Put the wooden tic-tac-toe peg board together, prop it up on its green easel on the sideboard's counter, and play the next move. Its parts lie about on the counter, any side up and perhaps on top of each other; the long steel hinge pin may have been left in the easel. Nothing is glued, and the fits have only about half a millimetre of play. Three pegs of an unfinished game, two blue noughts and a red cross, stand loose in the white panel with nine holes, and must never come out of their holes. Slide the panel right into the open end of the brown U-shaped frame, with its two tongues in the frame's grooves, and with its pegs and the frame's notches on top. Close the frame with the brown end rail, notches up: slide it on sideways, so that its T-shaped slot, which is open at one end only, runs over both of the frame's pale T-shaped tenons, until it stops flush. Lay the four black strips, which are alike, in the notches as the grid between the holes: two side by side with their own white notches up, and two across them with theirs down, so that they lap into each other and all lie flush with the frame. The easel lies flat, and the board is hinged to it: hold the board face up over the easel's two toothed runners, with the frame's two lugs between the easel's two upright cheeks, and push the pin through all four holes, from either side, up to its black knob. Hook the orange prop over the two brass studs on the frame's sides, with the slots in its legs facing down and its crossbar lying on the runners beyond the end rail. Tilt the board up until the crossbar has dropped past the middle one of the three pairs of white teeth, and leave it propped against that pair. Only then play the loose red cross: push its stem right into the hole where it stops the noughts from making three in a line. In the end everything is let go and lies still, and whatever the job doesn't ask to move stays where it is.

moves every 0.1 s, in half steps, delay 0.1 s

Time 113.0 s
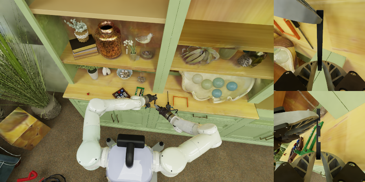C557 R544792401440526576562575523007e608705306 L547785417563557552423553535007e438706347

L500498500500500500494
L500500500500500500494
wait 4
R500500500500500500514
R500500500500500500514
R500500500500500500511
hold
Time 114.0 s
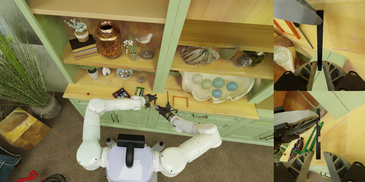C557 R544791401440526576562575523020e608705306 L547785417563557552423553535007e438706347

hold
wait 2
R505496490
R513494481
R524490472
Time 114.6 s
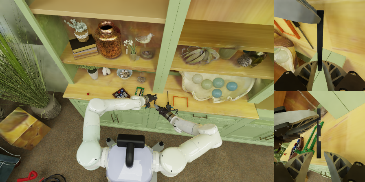C557 R546791399440526576562575523020e609704304 L547785417563557552423553535007e438706347

R528486466
R528488464
R524488467
R513492481 L482498503500504506494
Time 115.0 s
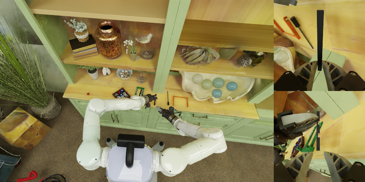C557 R551789392440526576562575523020e612702298 L547785417563557552423553535007e437705347

R504496494 L464496506499508510494
L435490516499514518494
L415488521499518524494
L415488527501514522494
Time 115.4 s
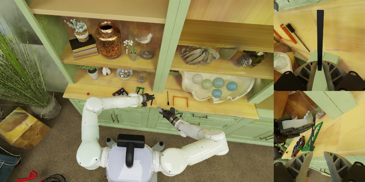C557 R552788392440526576562575523020e613702296 L537785417561566544421545543007e433700347

L423490525501512520494
L439496518499510516494
L451494519501508512494
L445500517501510514494
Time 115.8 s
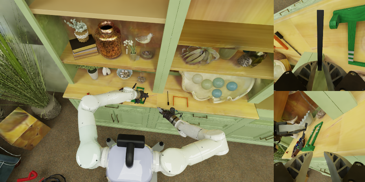C557 R552788392440526576562575523020e613702296 L525784420557573538421536549007e429694346

L433502518499512518494
L433500522499512518494
L441498522501510516494
L447500517501508514494
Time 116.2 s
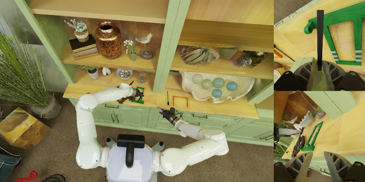C557 R552788392440526576562575523020e613702296 L513785422551580532422527557007e428691346

L451502513501508512493
L441502516501512516494
L429506518499514520494
L437504520499510518494
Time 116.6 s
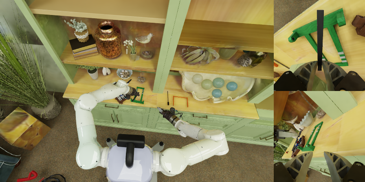C557 R552788392440526576562575523020e613702296 L502787424544585527425519563007e428688346

L453502515501508514493
L453504513501510514494
L445508513499512516493
L429514518499514520494
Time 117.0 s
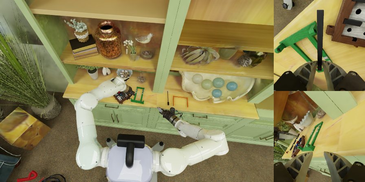C557 R552788392440526576562575523020e613702296 L492788426537590523429512569007e430687346

L417518519499518524493
L423518519499516524494
L437516516499512520494
L462520508499508512494
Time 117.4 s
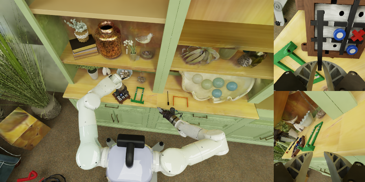C557 R552788392440526576562575523020e613702296 L477791429526595518436502577007e433688347

L478524505500504506494
L492516502
L496506500
hold
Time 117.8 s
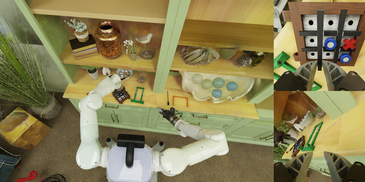C557 R552788392440526576562575523020e613702296 L475794429524596518438501578007e435690347

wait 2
L496508502
L496516500
L496518500
L498512500
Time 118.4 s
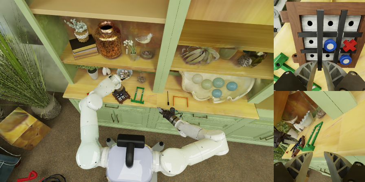C557 R552788392440526576562575523020e613702296 L475797429524596518438501578007e435691347

L498508500
L498508500
L498508502
L500506504
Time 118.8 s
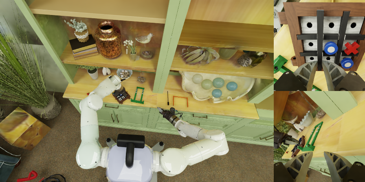C557 R552788392440526576562575523020e613702296 L475798429524596518438501578007e435692347

L504504504
L502504502502500498494
L500504500504500496493
L498504498504500494494
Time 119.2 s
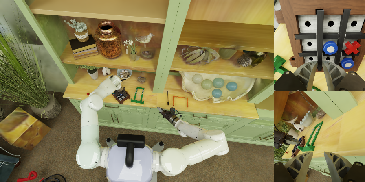C557 R552788392440526576562575523020e613702296 L475799430525595519438500578007e435693347

L498502500504498494494
hold
hold
hold
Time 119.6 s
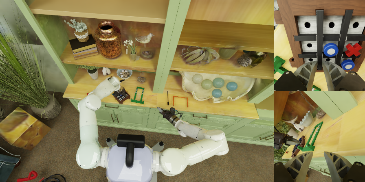C557 R552788392440526576562575523020e613702296 L475799430527594521438500578007e433692347

hold
L500500500500500500514
L500500500500500500506
hold
hold
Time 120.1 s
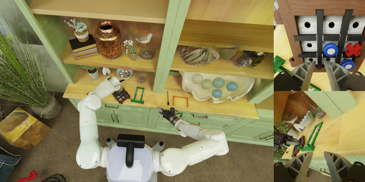C557 R552788392440526576562575523020e613702296 L475799430527594521437500578013e432692347

hold
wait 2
L498488498
L498476496
L496462498
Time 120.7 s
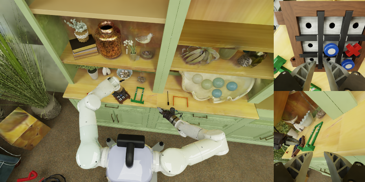C557 R552788392440526576562575523020e613702296 L475797429527594521437500578012e432690347

L494458498
L496472500
L498490500
hold
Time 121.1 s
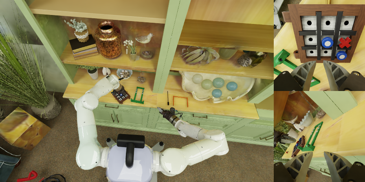C557 R552788392440526576562575523020e613701296 L474792430527594522437500578012e430687346

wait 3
R510502505495502490507
R519504511493504482507
R527498518490506475500
R531502518488506469500
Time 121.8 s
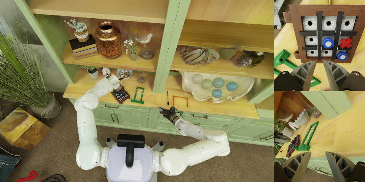C557 R555790393446537575571568517026e614699294 L474792429527594521437500578012e430687346

R527496518492506472500
R521496513493504480500
R519500511493504480500
R523500515493504476500
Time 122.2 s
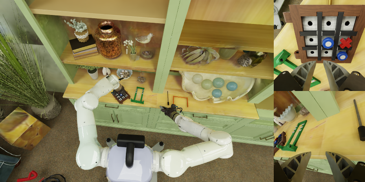C557 R561790396457551575583555510026e615694292 L474792429527594521437500578012e430687346

R521500515493504476500
R519498515493504478500
R517500513491502479500
R519500513493502478500
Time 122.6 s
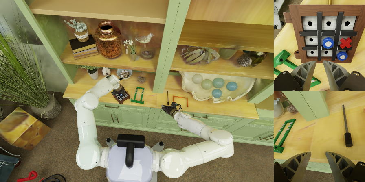C557 R566791399469562572591541504026e614691293 L474792429527594521437500578012e430687346

R521498515493504478500
R521502513491504477500
R519500515493502478500
R515498515493502480500
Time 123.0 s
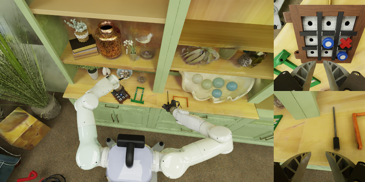C557 R570792401481570568597526500026e612688298 L474792429527594521437500578012e430687346

R525500517490506475500
R531500522490506469500
R527498522490504471500
R523498519491504477500
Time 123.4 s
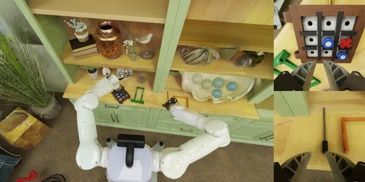C557 R576793404499578563600506495026e608684305 L474792429527594521437500578012e430687346

R511498511495502486500
R502498506
hold
hold
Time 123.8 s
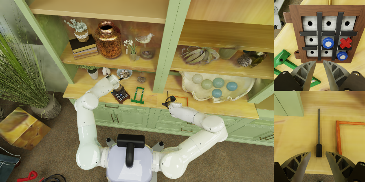C557 R578793405504579561600500494026e605683309 L474792429527594521437500578012e430687346

hold
R502512506
R503522510
R503526510
R501526510
R501524510
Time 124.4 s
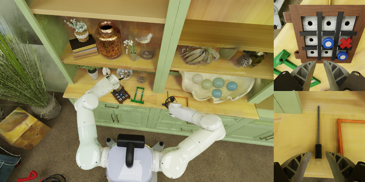C557 R578798406504579561600500494026e604684311 L474792429527594521437500578012e430687346

R500518508
R500516508
R500516508
R500510506
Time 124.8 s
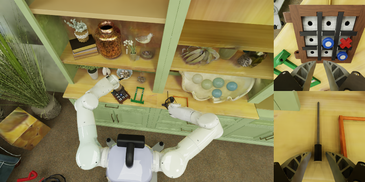C557 R579801408504579561600499494026e602686314 L474792429527594521437500578012e430687346

R500502504
R498498502
R498498502502500502474
R498498502502500502474
